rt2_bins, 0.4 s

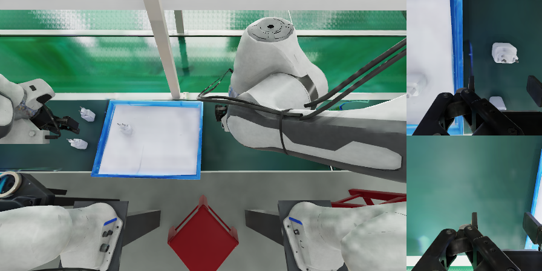R 322 -105 180, -1 0 -100, 2 100 0, 61. L 314 492 130, 1 1 -100, 1 100 1, 69. Camera 71 3 713, 36 -1 -93, 0 -100 0

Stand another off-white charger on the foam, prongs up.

0 128 128 128 128 128 128 79 125 136 128 128 128 128 55
